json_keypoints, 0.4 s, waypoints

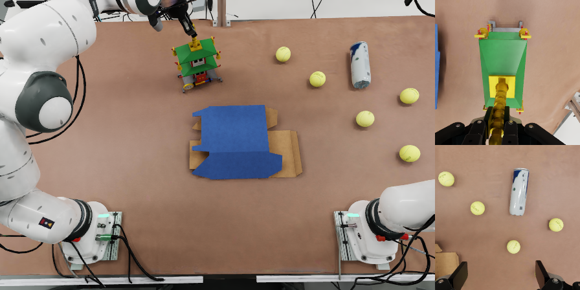R 557 -561 478, -1 -2 -100, -1 -100 2, 88. L 649 120 290, 8 -31 -95, 95 32 -2, 19. Camera -81 21 1039, 35 1 -94, 0 -100 -1
{"right": {"points": [557.9, -559.0, 597.8, 557.1, -507.0, 476.8, 556.2, -615.5, 478.9]}, "left": {"points": [639.1, 156.3, 403.5, 667.4, 125.8, 289.3, 630.8, 113.5, 290.1]}}

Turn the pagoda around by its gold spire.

{"right": {"points": [557.9, -559.0, 597.8, 557.1, -506.7, 476.8, 556.2, -615.8, 478.9]}, "left": {"points": [644.0, 154.1, 420.7, 667.3, 118.9, 308.0, 648.3, 112.3, 307.9]}}
